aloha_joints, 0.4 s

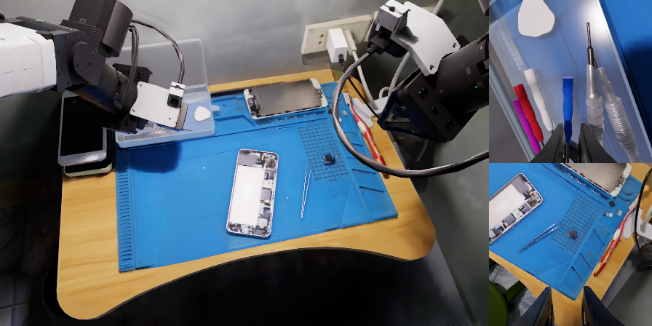R joints 17 81 81 -71 -9 -24, 280 -196 207, 26 24 -94, 68 -74 0, 24. L joints -20 112 76 -33 8 86, 405 141 37, 28 -25 -93, -91 24 -34, 13. Camera 53 2 548, 44 -4 -90, -4 -100 3
[-0.344, 1.958, 1.331, -0.582, 0.142, 1.497, 0.13, 0.295, 1.416, 1.414, -1.242, -0.156, -0.417, 0.24]

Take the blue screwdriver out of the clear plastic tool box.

[-0.345, 1.959, 1.331, -0.575, 0.137, 1.497, 0.12, 0.295, 1.416, 1.414, -1.242, -0.156, -0.417, 0.24]
